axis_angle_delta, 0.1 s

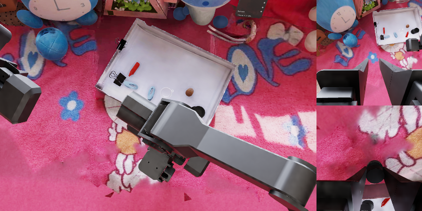R 190 -47 14, 0 1 -100, 51 86 0, 28. L 270 221 243, 37 -22 -90, -53 -85 -1, 21. Camera 111 -28 698, 24 2 -97, 6 -100 0

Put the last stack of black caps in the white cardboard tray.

right position: 0.0 0.0 0.9; rotation: 0.83 -0.51 0.22 0.1; gripper: 2.3
left position: 0.0 0.0 0.0; gripper: 2.2
